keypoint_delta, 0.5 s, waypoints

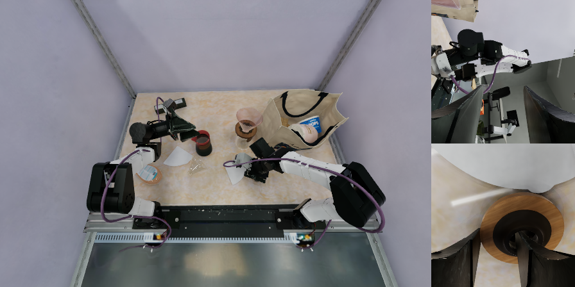R 164 832 301, -34 93 11, 26 -2 97, 42. L -98 556 382, 97 -14 18, -12 -98 -15, 50. Camera 854, -3 87 50, 100 3 0

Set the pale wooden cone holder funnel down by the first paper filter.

R521448492488488557465487476 L524488502500494490504503488
